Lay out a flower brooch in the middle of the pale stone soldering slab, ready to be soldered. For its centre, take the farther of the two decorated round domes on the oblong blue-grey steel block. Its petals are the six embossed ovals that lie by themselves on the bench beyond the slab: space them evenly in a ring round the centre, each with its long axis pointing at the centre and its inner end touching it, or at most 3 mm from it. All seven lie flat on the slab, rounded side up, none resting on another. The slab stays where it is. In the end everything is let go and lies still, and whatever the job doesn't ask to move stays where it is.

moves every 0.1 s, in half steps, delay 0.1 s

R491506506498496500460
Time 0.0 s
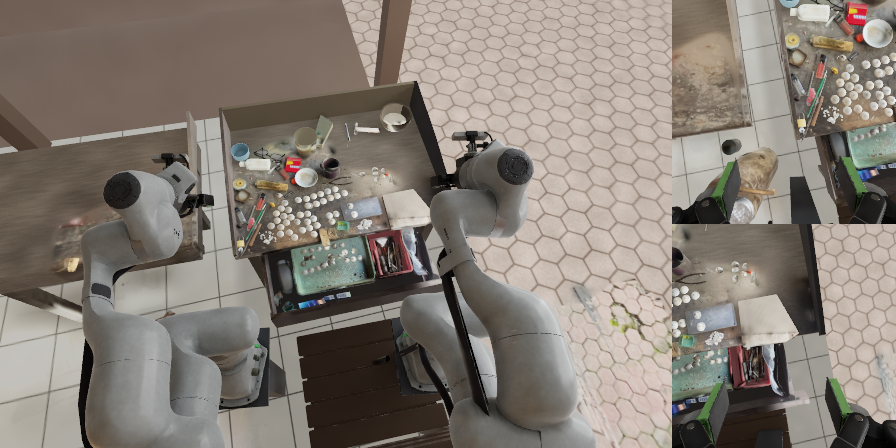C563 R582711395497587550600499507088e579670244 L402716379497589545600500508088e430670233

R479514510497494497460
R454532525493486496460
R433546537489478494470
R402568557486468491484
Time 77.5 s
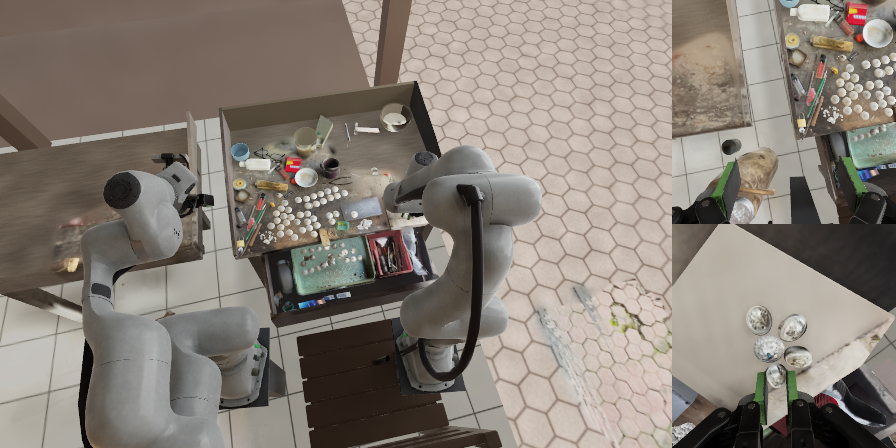C563 R568804420500600500587500450019e573652344 L402716379497589545600500508088e430670233

R500498498498502500517
R500498498498502500508
R497484493
R494468491
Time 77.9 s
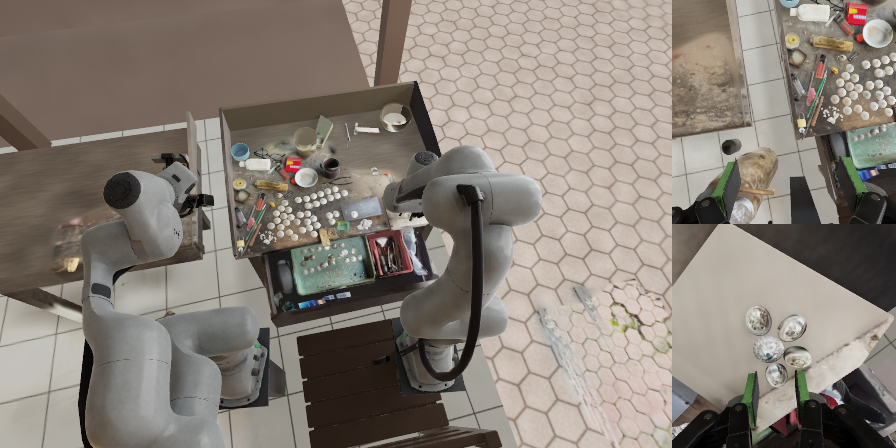C563 R568804420500600500587500450036e573652344 L402716379497589545600500508088e430670233

R491458486
R492448482
R486448497502510500500
R481454512502520498500
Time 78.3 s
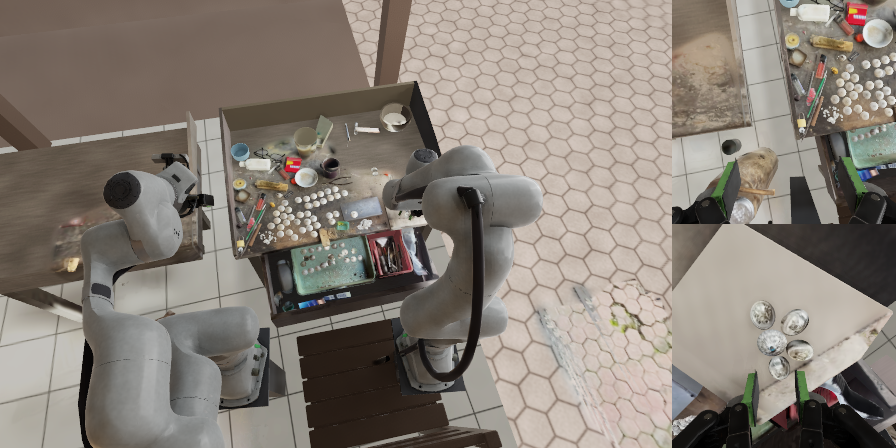C563 R567802419500600498587499450036e573651342 L402716379497589545600500508088e430670233

R465466550502542498493
R452476584502560498493
R438486620500576498493
R430500647500588500500
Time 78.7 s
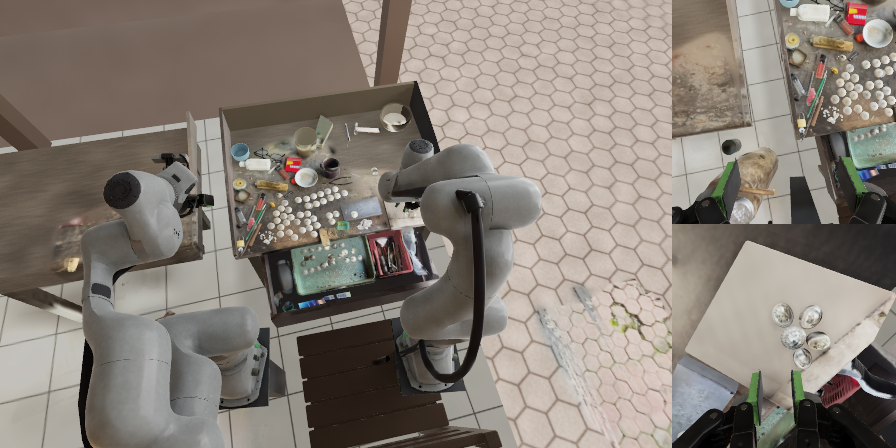C563 R562795427500600500574500433029e571651342 L402716379497589545600500508088e430670233

R425514662498594500500
R425522670498596500500
R424526674496598499500
R426522676498598500500
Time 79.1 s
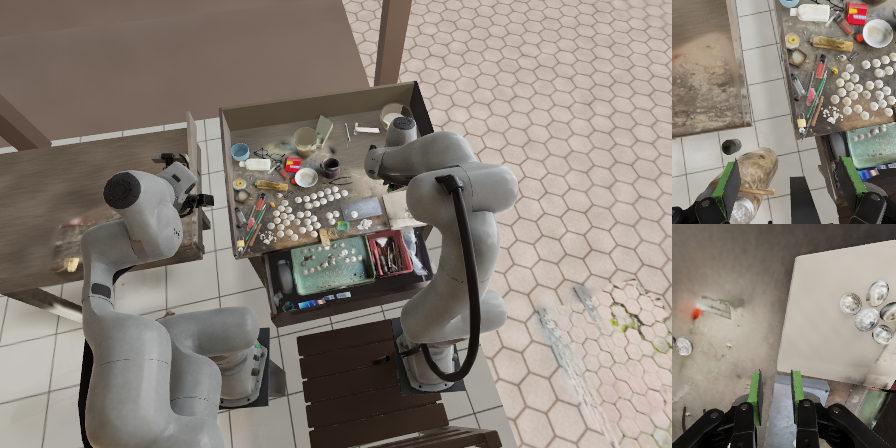C563 R551793445499600501541501409028e567657352 L402716379497589545600500508088e430670233

R435518662498590500500
R444516650498582498500
R461524616498562498500
R475530589500548498500
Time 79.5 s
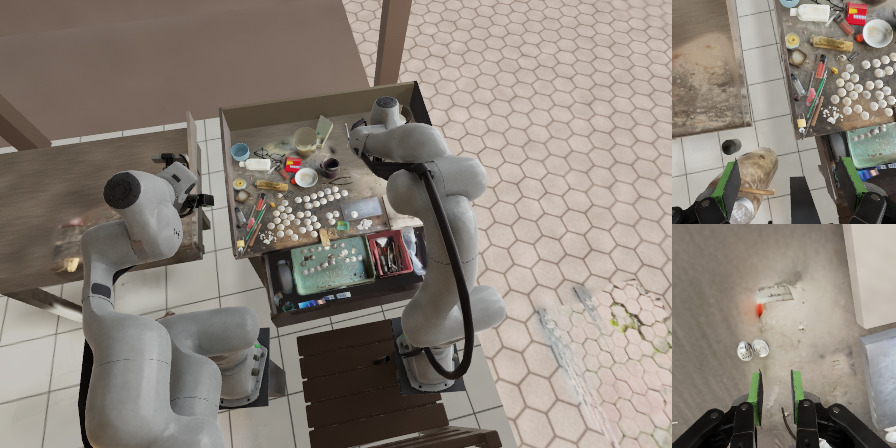C563 R538795470499600500491500400028e558672366 L402716379497589545600500508088e430670233

R490544555500530498500
R501552533500518498500
R508548518498510498500
R510540512500508498500
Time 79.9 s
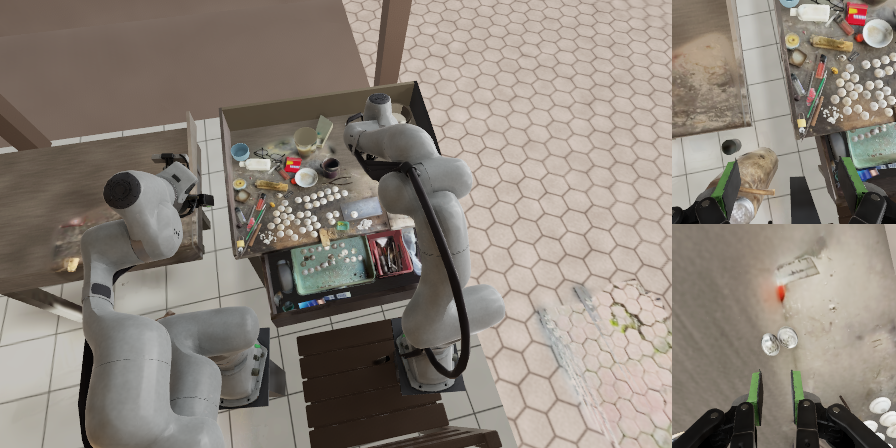C563 R535801477499600499478499402028e555682372 L402716379497589545600500508088e430670233

R510524512502508500500
R509512514502508500500
R509504514502508500500
R509500514502506498500
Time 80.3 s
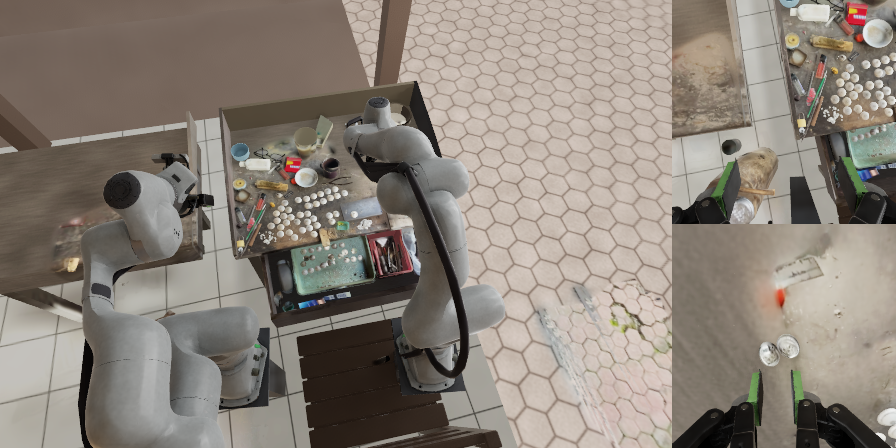C563 R535805477500600498477498403028e555684374 L402716379497589545600500508088e430670233

R510502512502506498500
R510502510502506498500
R509504508
R507504506
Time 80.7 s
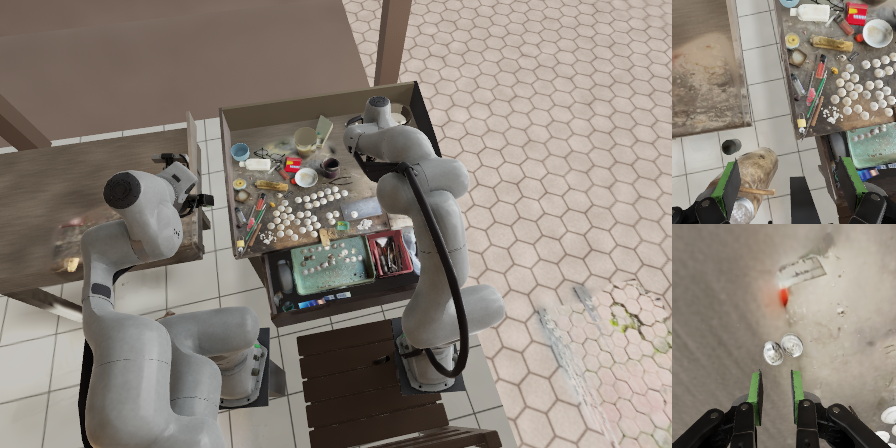C563 R535805478500600499476499403028e555685374 L402716379497589545600500508088e430670233

R505502505
R503502503
hold
hold
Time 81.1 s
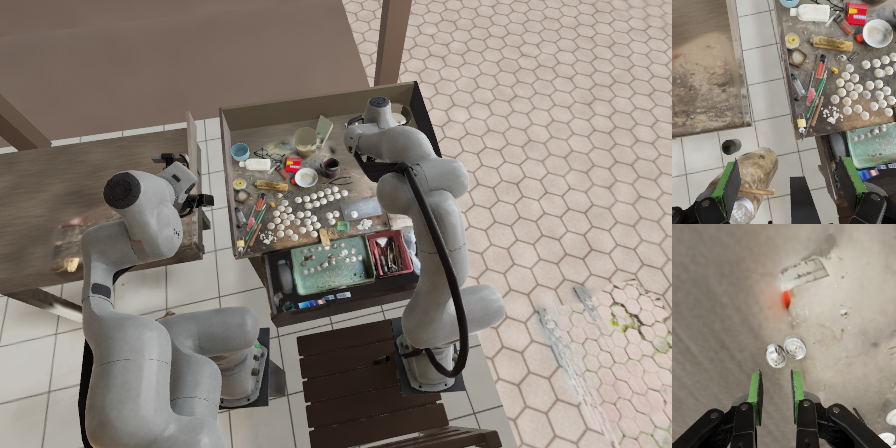C563 R536805479500600500475499403028e555685374 L402716379497589545600500508088e430670233

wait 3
R498504500
R496512499
R494516499
R494518499
R494516501
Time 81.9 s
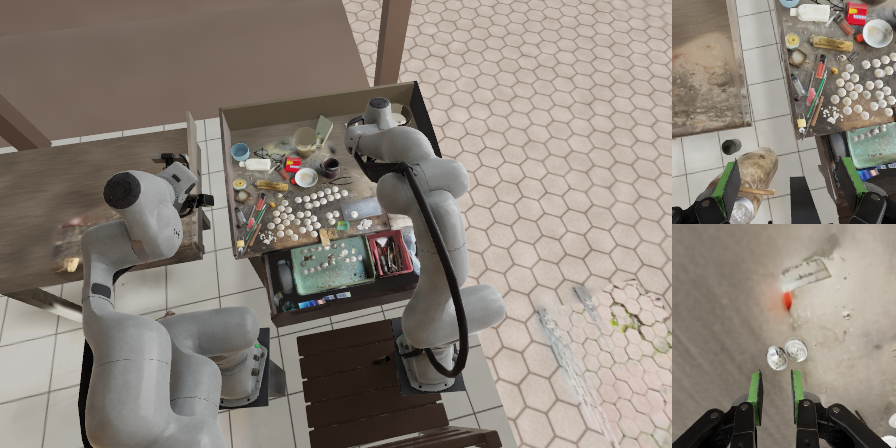C563 R536806479500600500474500403028e555686375 L402716379497589545600500508088e430670233

R496512501
R496506501
R496504501
R498502502
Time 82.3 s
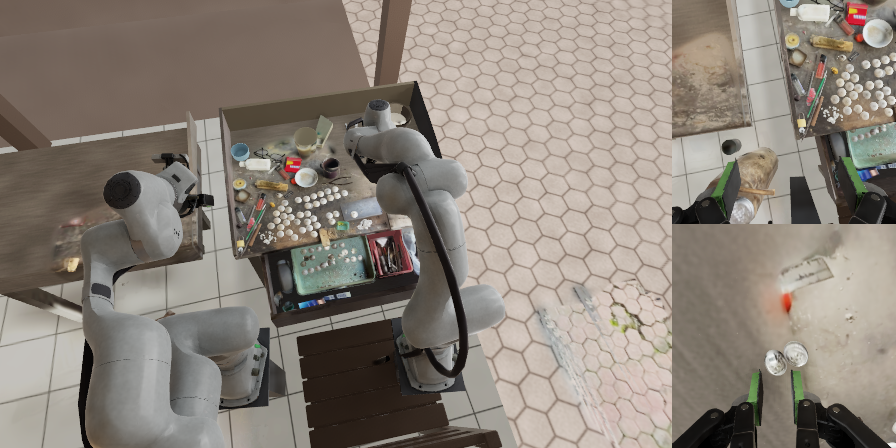C563 R536808479500600500475500403028e554687375 L402716379497589545600500508088e430670233

R502502500
R509502498
R517502495
R519502496
R518502494
R512502490
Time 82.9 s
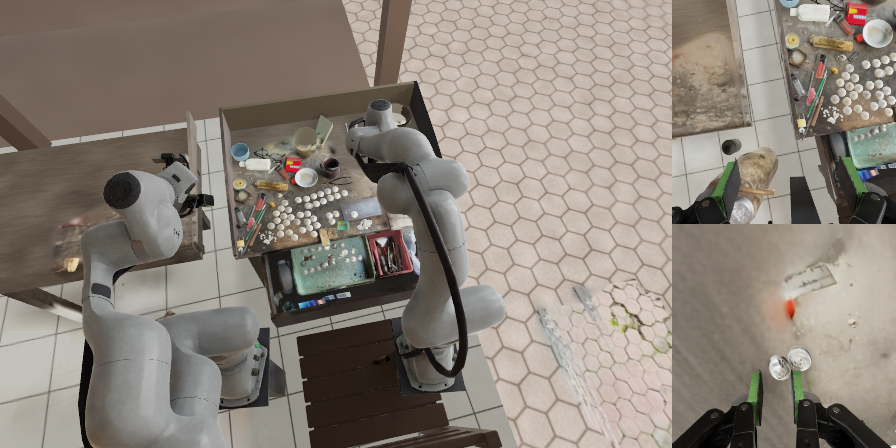C563 R537808479500600500474500404028e555687375 L402716379497589545600500508088e430670233

R506500489
R502500490
R502500490
R502500490
R502500490
R500498490
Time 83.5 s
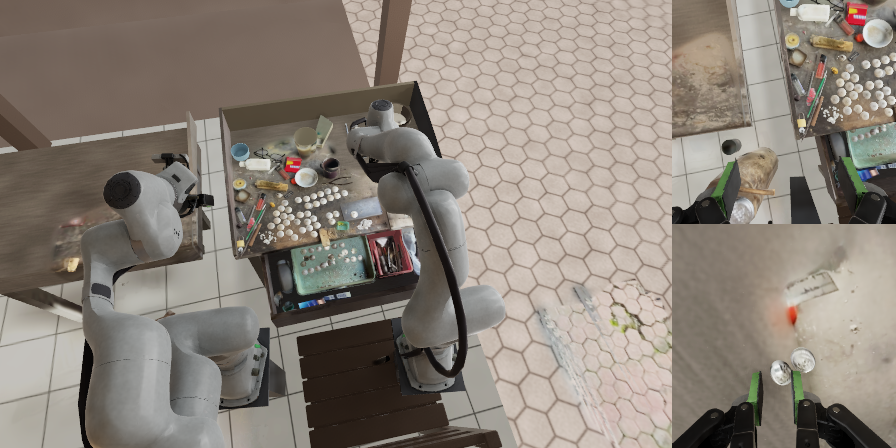C563 R538809479500600500473500404028e555687375 L402716379497589545600500508088e430670233

R500496492
R500496492
R500496492
R500496492
R500496492
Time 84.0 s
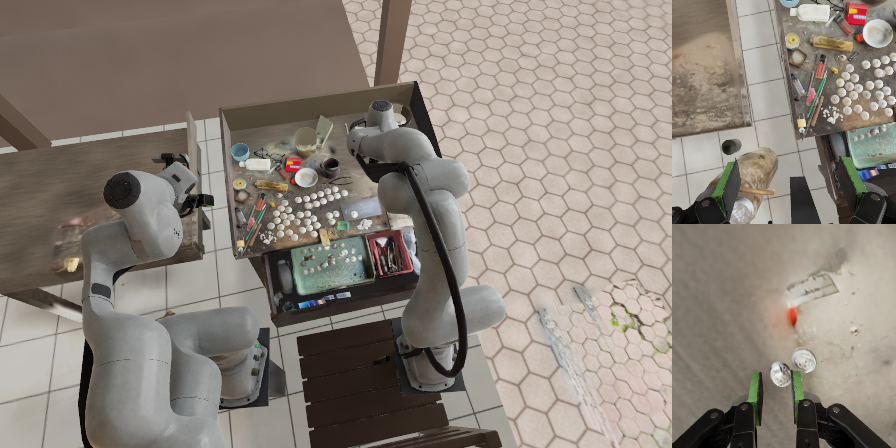C563 R539809479500600500474500403028e555687375 L402716379497589545600500508088e430670233

R500496492
R501496494
R500496498
hold
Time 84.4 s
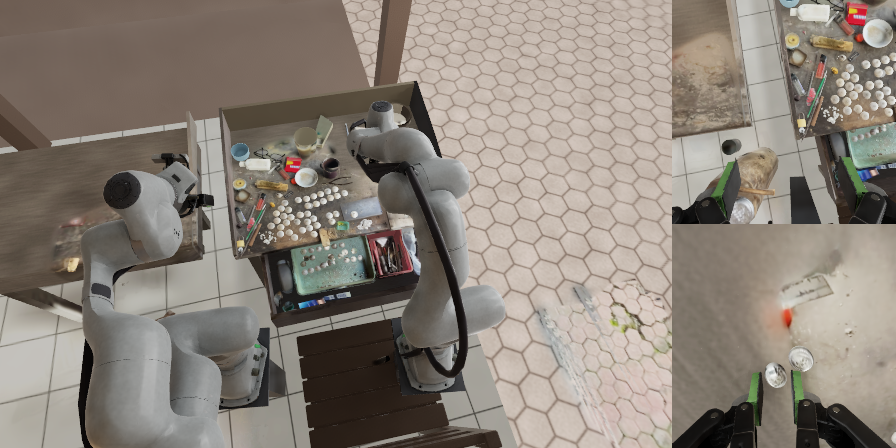C563 R538809478500600500475500403028e556686375 L402716379497589545600500508088e430670233

R499496504
R499498504
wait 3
R500502502
R500506502
R500506502
R500506502
R500506502500500500472
R500504502500500500472
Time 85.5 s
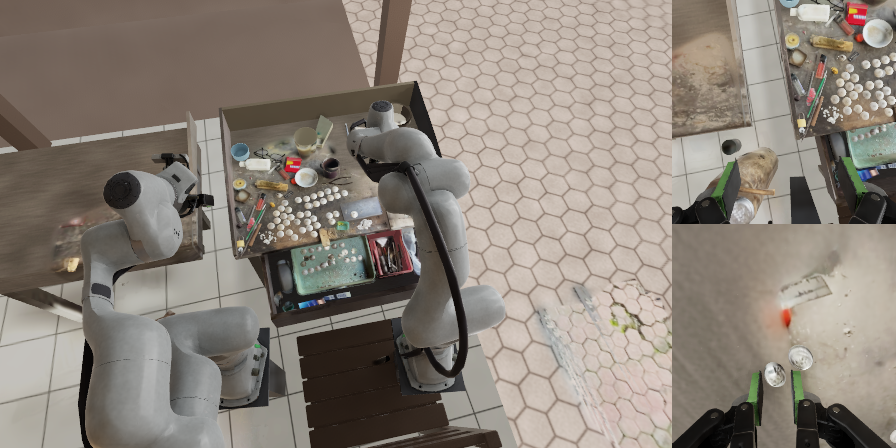C563 R538809478500600500475500403027e556686375 L402716379497589545600500508088e430670233

R500504502500500500474
R500504502500500500482
R500504502500500500482
R500504502500500500482
R500478502
R500452502
R500434502
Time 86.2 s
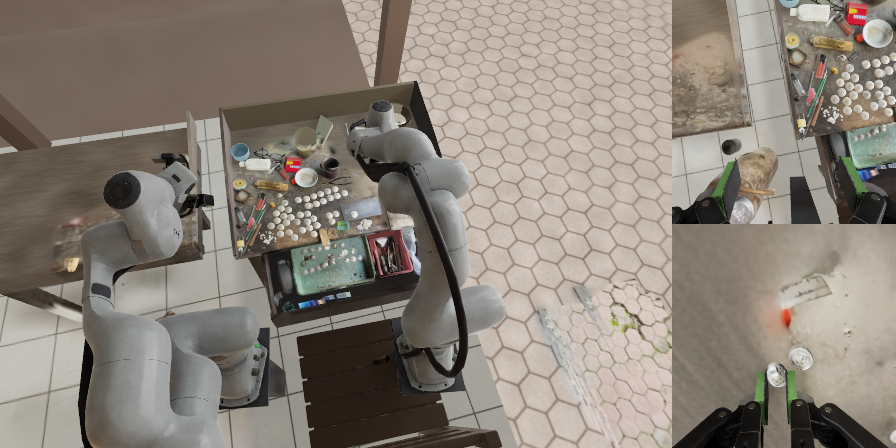C563 R538808478500600500475500403018e556685375 L402716379497589545600500508088e430670233

R500420498
R510428480
R518442461498498500490
R538464418496496499490
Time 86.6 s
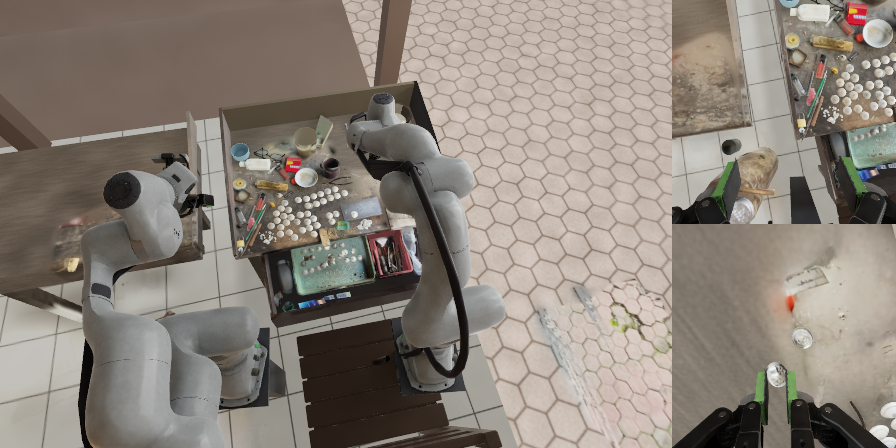C563 R538800479499600501475501403018e556681372 L402716379497589545600500508088e430670233

R554480379497492497490
R570486345498492498490
R577484318500490498490
R583480303500490498490
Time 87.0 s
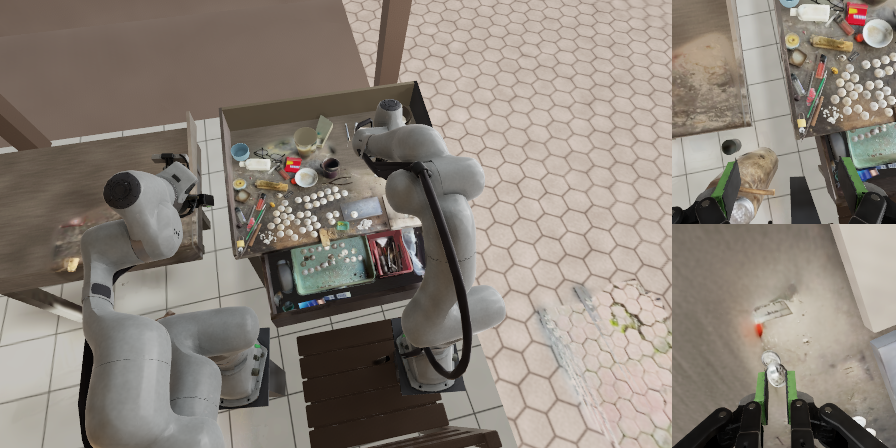C563 R544799466499600500479500402019e559672366 L402716379497589545600500508088e430670233

R586476295500490498490
R579474312500490500490
R573474331500492500490
R556478371
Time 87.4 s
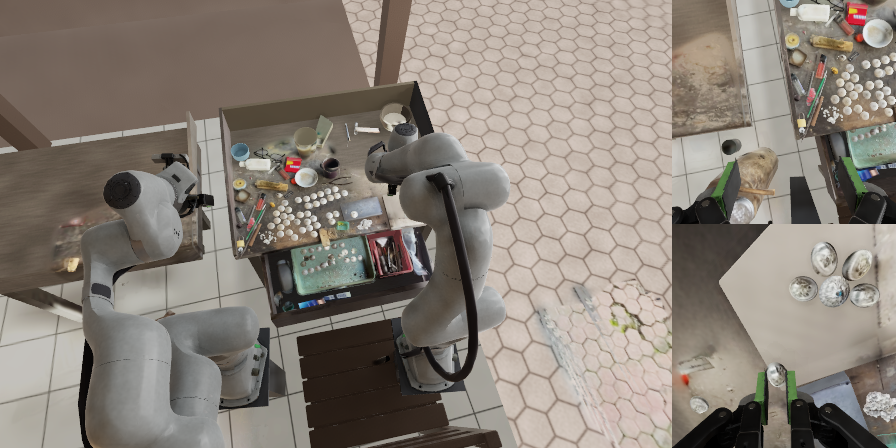C563 R555799440500600499484499401019e564658353 L402716379497589545600500508088e430670233

R543484405
R526496444
R518504471
R515512489
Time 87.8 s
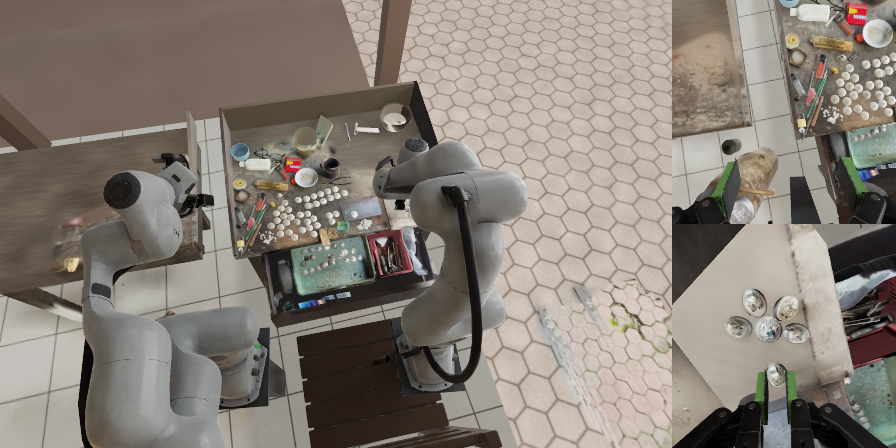C563 R560799427499600498486498401019e567653344 L402716379497589545600500508088e430670233

R513516497
R510516500
R510518502
R510514502
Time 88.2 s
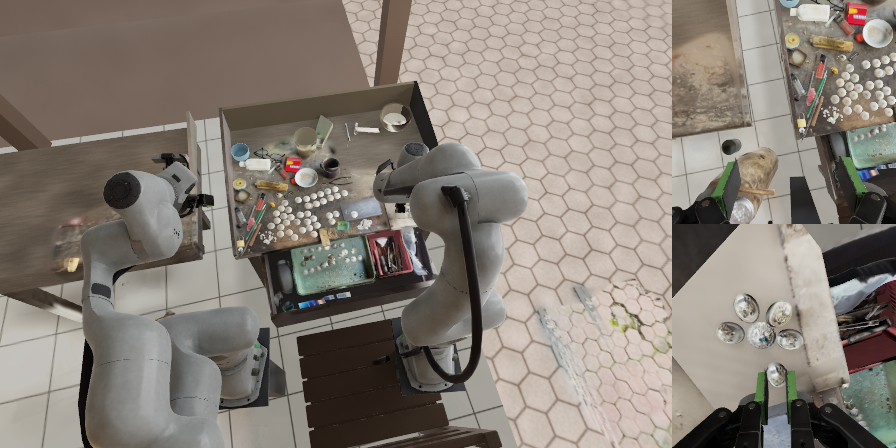C563 R560801425500600499486499401019e567653344 L402716379497589545600500508088e430670233

R509510504
R507506504
R507504504
R507504504
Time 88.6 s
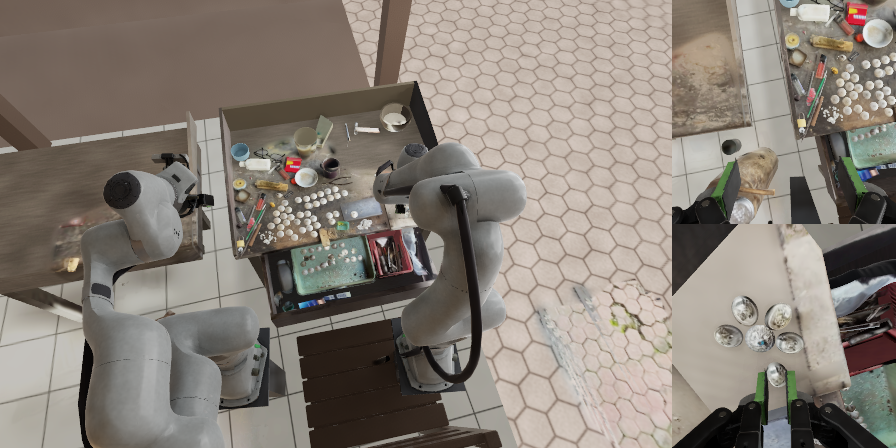C563 R561802425500600499487499401019e567653345 L402716379497589545600500508088e430670233

R507504504
R507504504
R506504501
R502502502
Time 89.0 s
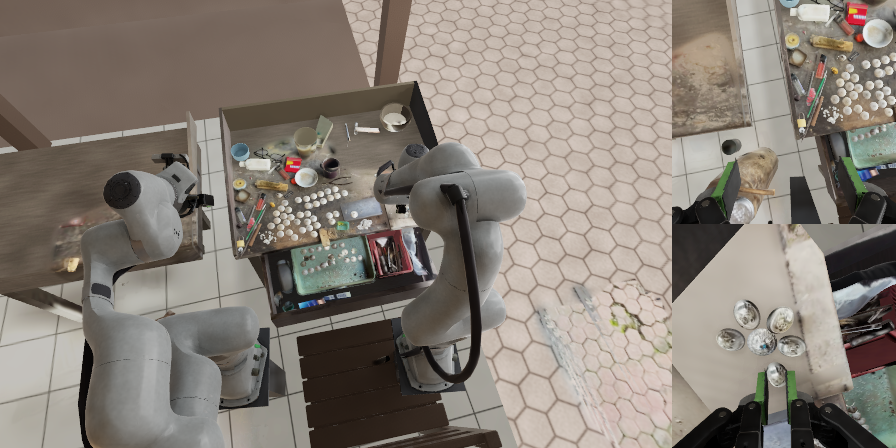C563 R562802426500600499486499401019e567653345 L402716379497589545600500508088e430670233

hold
R496498501
R496498501
R496498501
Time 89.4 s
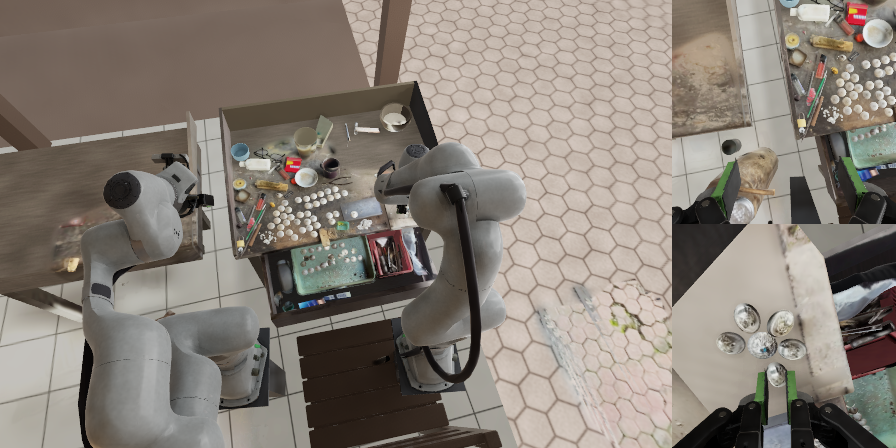C563 R562802426500600499486499401019e567653346 L402716379497589545600500508088e430670233

hold
hold
hold
hold
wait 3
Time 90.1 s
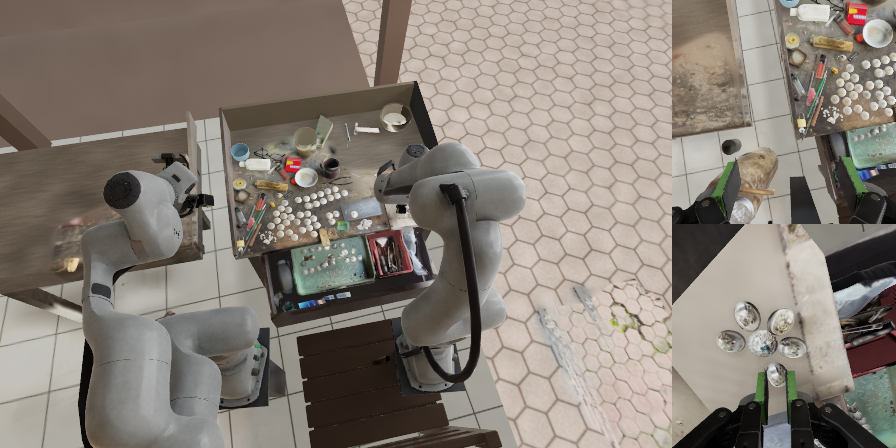C563 R562802426500600499486499401019e567653346 L402716379497589545600500508088e430670233

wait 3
R504502501500496500490e502500502
R506508501500492500490e503502505
R508510502500492500490e505504507
R508510502e505504507
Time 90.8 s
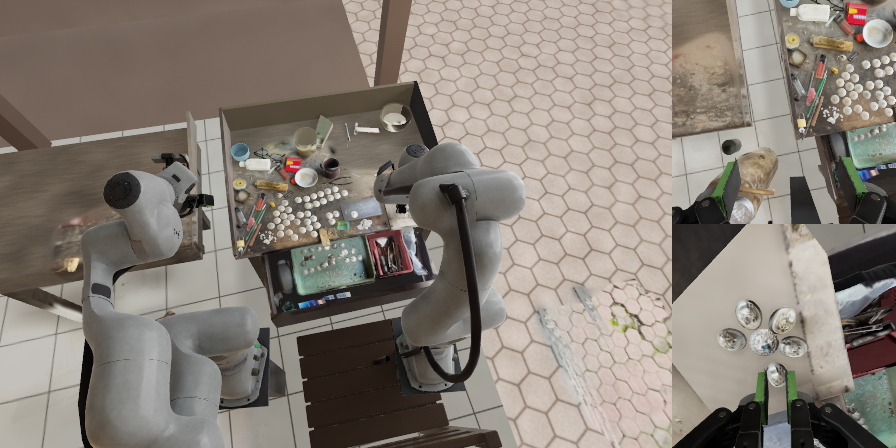C563 R561802426500600500488500401019e567653346 L402716379497589545600500508088e430670233

R508510502
R508508502
R506508501
R503506503
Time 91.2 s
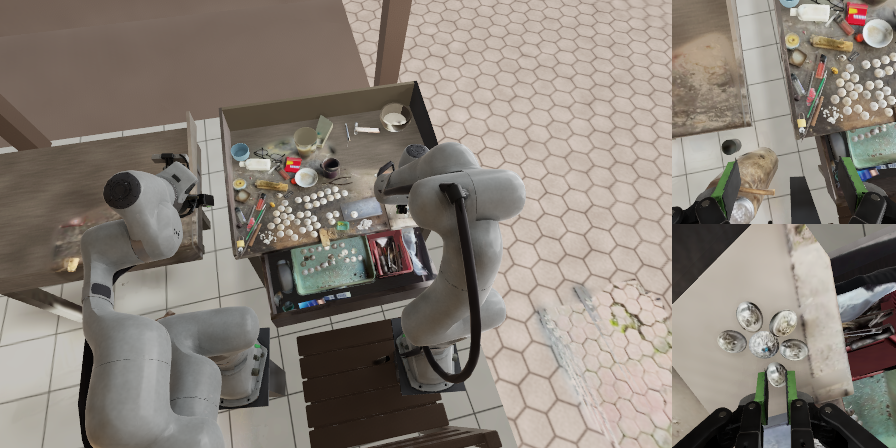C563 R562803426500600499489499401019e567654346 L402716379497589545600500508088e430670233

R500504502
hold
hold
hold
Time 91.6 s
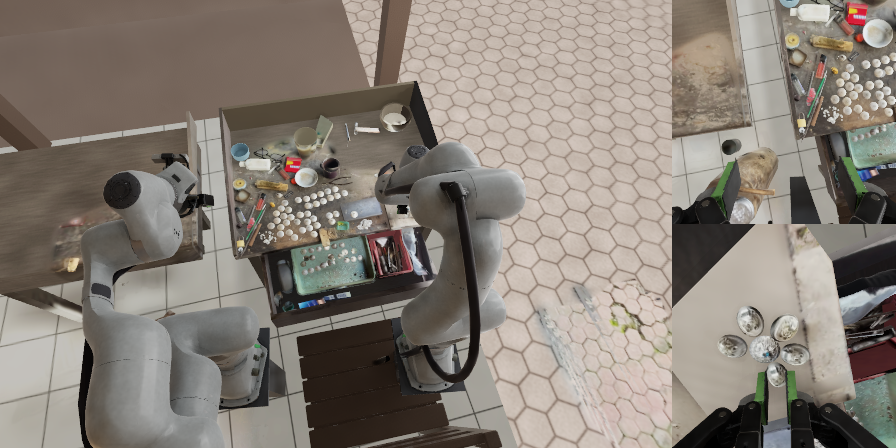C563 R563804426500600500489499401019e567654347 L402716379497589545600500508088e430670233

hold
hold
hold
hold
R502500498500500500518
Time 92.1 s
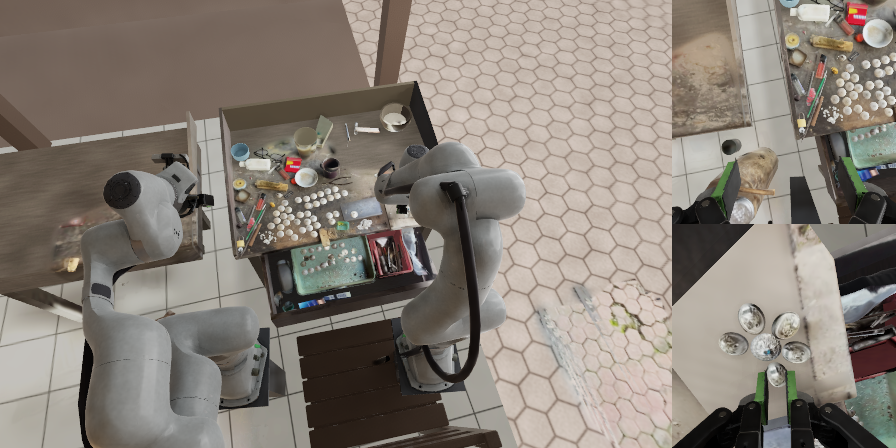C563 R562804426499600500489500401019e567654347 L402716379497589545600500508088e430670233

R502500498500500500518
R502500498500500500518
R500500498500498500509
R494484499
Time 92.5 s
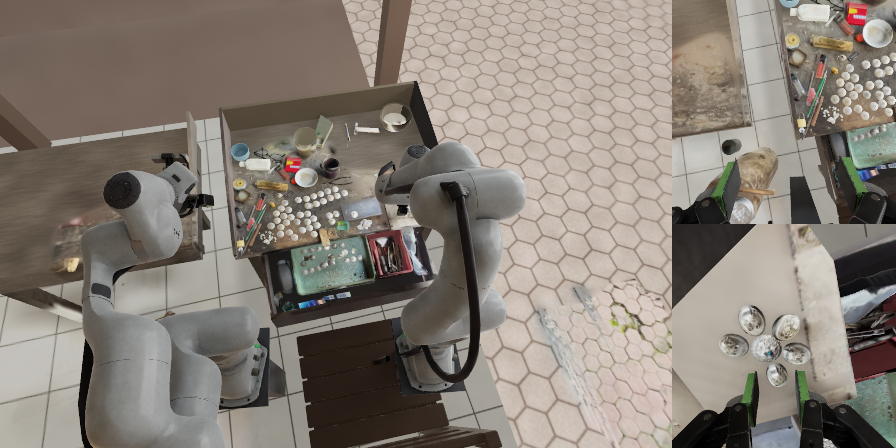C563 R562804426499600500489500401036e568654347 L402716379497589545600500508088e430670233

R490470500
R486460499
R484450497
R481450504498498498500
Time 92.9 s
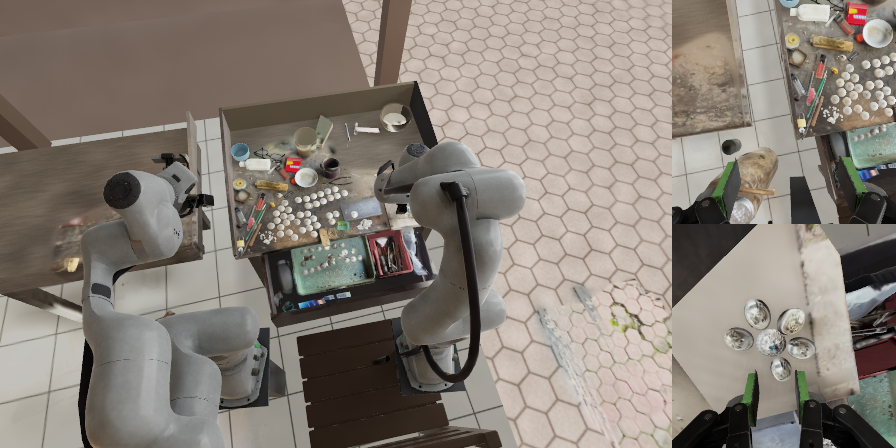C563 R561802427499600500490500400036e568654347 L402716379497589545600500508088e430670233

R479454514498494498500
R466464546498486498500
R456474572498480500500
R445484605498470500500
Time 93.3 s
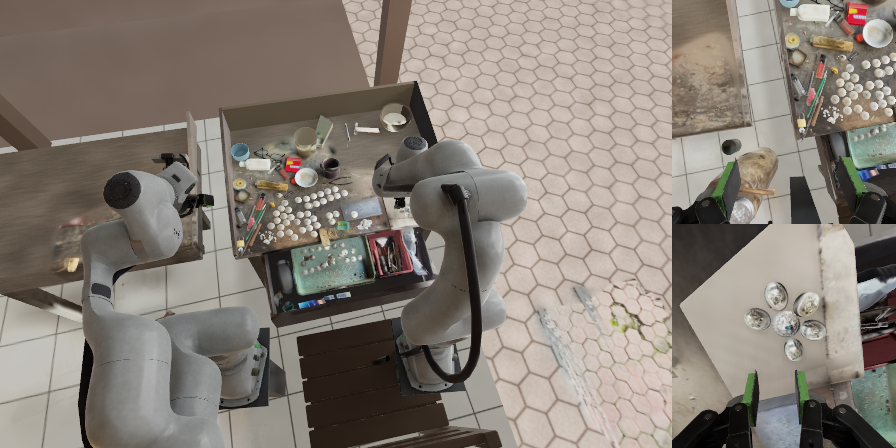C563 R558797432499600501495501400036e567654346 L402716379497589545600500508088e430670233

R440498628498464498500
R437510642497460497500
R435518650497460497500
R442518639497462497500
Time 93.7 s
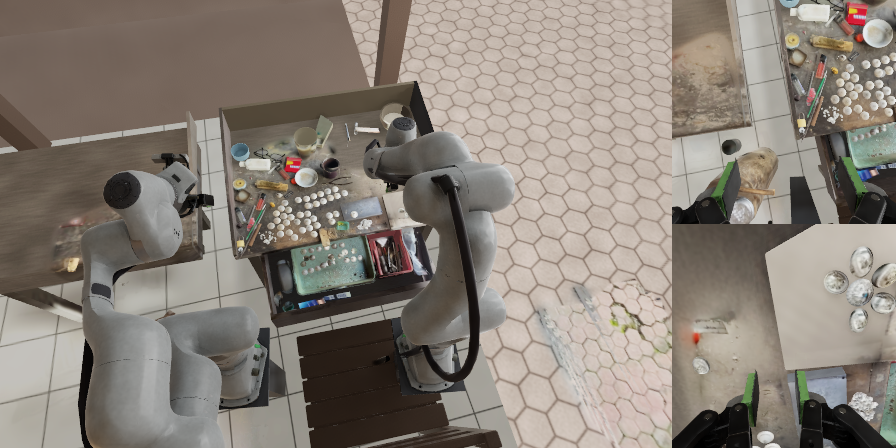C563 R551794446499600502511502401036e565658352 L402716379497589545600500508088e430670233

R448516628497466497500
R463520598497474497500
R474524574497480497500
R485536544497488497500
